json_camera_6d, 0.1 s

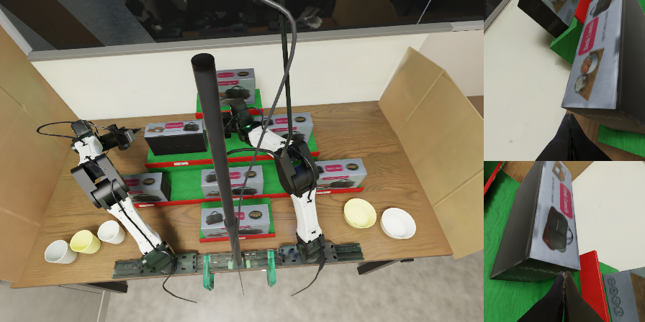R -137 -147 1000, -84 -10 54, -2 -98 -21, 0. L -421 -126 997, 69 -45 57, 34 89 29, 0. Camera 972, -3 -54 -84
{"right": {"position": [-0.137, -0.147, 1.000], "rotation": [-0.546, 0.190, -0.816, -0.020, -0.977, -0.215], "gripper": 0.000}, "left": {"position": [-0.421, -0.126, 0.997], "rotation": [0.636, 0.009, -0.772, 0.341, 0.894, 0.291], "gripper": 0.000}}

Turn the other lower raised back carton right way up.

{"right": {"position": [-0.133, -0.150, 1.001], "rotation": [-0.558, 0.182, -0.810, -0.006, -0.977, -0.215], "gripper": 0.000}, "left": {"position": [-0.421, -0.126, 0.997], "rotation": [0.637, 0.012, -0.771, 0.339, 0.894, 0.294], "gripper": 0.000}}
